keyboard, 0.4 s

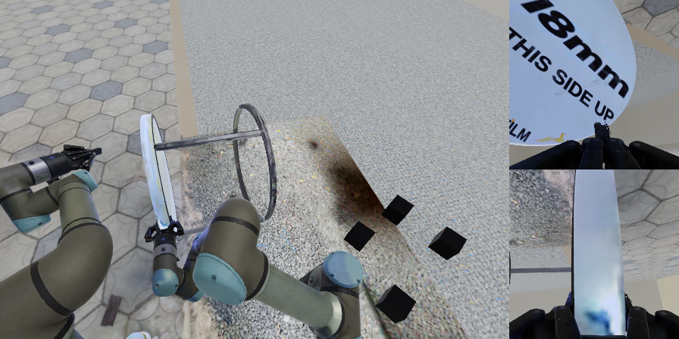R -360 917 487, -31 35 88, -95 -12 -29, 47. L -572 676 639, 47 37 80, -78 -25 58, 1. Camera 1321, 0 77 63, 100 0 0

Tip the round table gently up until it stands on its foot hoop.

R> x2 L> d11 f7 w20 i2 e2 x1
